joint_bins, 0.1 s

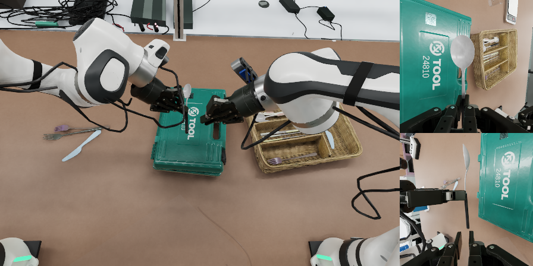R joints 42 -8 1 -138 68 144 -10, 351 -52 291, -2 71 -71, 2 -71 -71, 16. L joints 23 29 -73 -125 -21 163 -19, 411 13 243, -2 -71 -71, 2 -71 71, 9. Camera -2 2 903, 45 -5 -89, 0 -100 6

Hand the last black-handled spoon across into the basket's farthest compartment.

128 132 128 130 130 129 126 74 128 128 128 128 128 128 128 0
